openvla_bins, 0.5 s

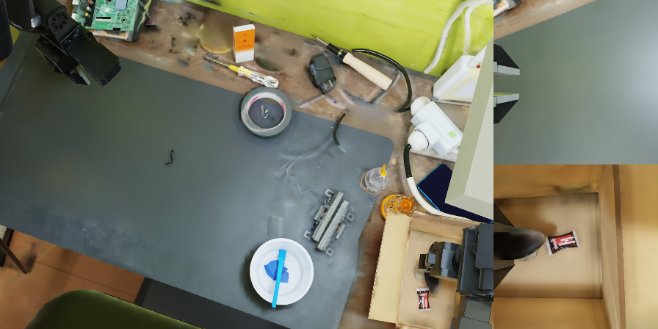R 337 183 800, 0 26 97, -97 -22 5, 28. L -303 -175 847, 0 28 96, -63 75 -21, 20. Camera 873, 0 -27 -96

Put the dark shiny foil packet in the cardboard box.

128 122 105 127 128 127 94 128 128 128 128 128 128 51
